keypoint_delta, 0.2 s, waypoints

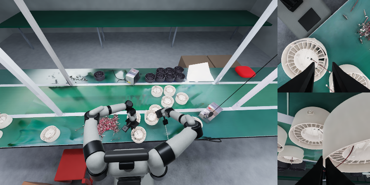R 200 1016 569, -19 86 47, -91 3 -42, 3. L -56 995 406, -17 96 -20, -78 0 62, 27. Camera 1174, 1 78 63, 100 -1 0

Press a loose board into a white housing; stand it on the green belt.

R481504527517502498523502508 L501499498498501504504500497
